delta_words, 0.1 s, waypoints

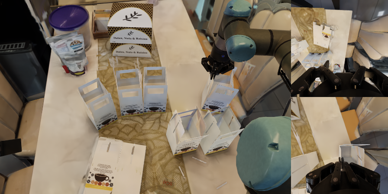R 281 705 617, 0 100 0, 98 0 -20, 4. L -327 466 198, -6 88 48, -99 1 -15, 88. Camera 902, 0 81 59, 100 0 0

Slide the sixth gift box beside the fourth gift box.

R left 17 up 2 away 1 tipaway 0 close 1
